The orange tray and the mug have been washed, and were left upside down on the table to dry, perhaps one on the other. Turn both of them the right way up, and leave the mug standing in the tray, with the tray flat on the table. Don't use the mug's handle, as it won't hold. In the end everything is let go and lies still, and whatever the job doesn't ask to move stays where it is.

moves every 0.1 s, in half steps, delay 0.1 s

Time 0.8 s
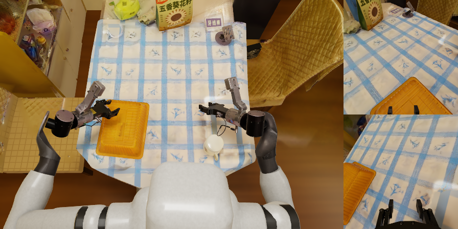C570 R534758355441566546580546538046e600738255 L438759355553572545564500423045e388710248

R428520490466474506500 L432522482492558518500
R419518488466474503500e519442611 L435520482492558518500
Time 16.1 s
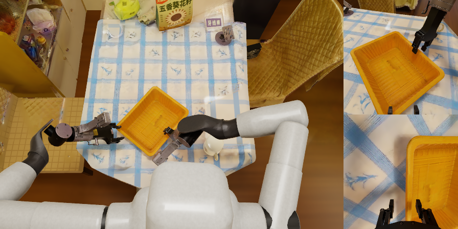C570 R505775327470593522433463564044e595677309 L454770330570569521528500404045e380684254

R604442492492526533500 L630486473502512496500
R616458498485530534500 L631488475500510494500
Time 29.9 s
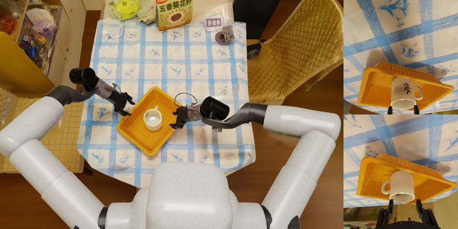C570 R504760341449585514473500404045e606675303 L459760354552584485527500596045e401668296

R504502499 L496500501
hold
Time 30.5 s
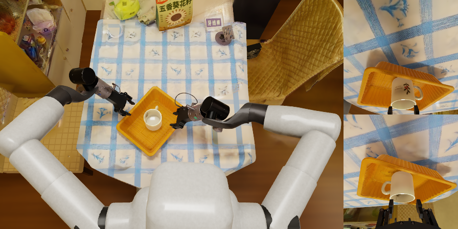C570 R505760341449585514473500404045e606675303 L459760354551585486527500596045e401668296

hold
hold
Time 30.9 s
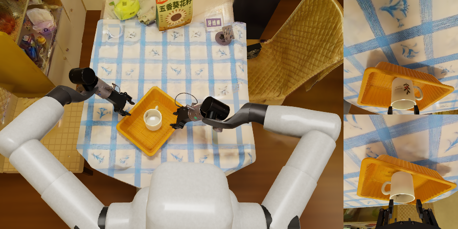C570 R505760341449585514473500404045e606675303 L458760354551585486527500596045e401668296

done
